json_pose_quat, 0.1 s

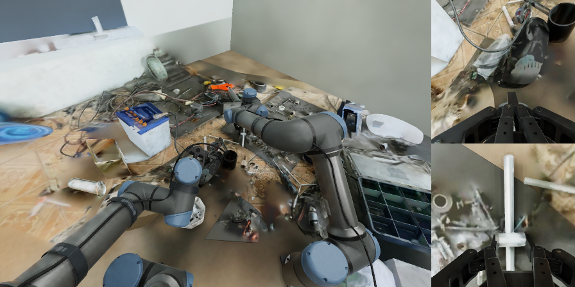R 784 -194 14, 0 1 -100, 22 98 1, 42. L 360 119 192, 54 6 -84, -28 -93 -25, 0. Camera -119 43 894, 68 -4 -73, -5 -100 1
{"right": {"position": [0.784, -0.194, 0.014], "rotation": [0.001, 0.110, 0.994, 0.003], "gripper": 0.042}, "left": {"position": [0.360, 0.119, 0.192], "rotation": [0.084, -0.943, 0.174, -0.269], "gripper": 0.000}}

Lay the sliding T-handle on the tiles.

{"right": {"position": [0.782, -0.194, 0.021], "rotation": [-0.004, 0.110, 0.994, 0.004], "gripper": 0.001}, "left": {"rotation": [0.084, -0.944, 0.175, -0.268]}}
